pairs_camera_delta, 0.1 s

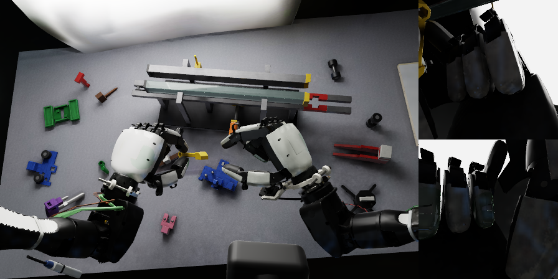R 36 31 678, -98 5 -21, 5 100 1, 29, tips 48 100 69, 50 47 74, 23 76 8, 36 74 -7, 49 74 -22. L -48 31 721, 92 -4 40, -4 -100 -1, 6, tips 27 -94 60, 26 -61 63, 13 -81 3, 28 -79 -10, 44 -78 -23. Camera 852, -11 -29 -95

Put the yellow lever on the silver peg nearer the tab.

R: position x=-2 y=+1 z=-1 rotation rx=-0.3 ry=-0.4 rz=+0.2 grip=-2 thumb thumb_x=+0 thumb_y=-1 thumb_z=+0 index index_x=+0 index_y=+1 index_z=+0 | L: rotation rx=+0.0 ry=+0.0 rz=+0.1 grip=-6 thumb thumb_x=+0 thumb_y=-1 thumb_z=+0 index index_x=+0 index_y=+0 index_z=+0
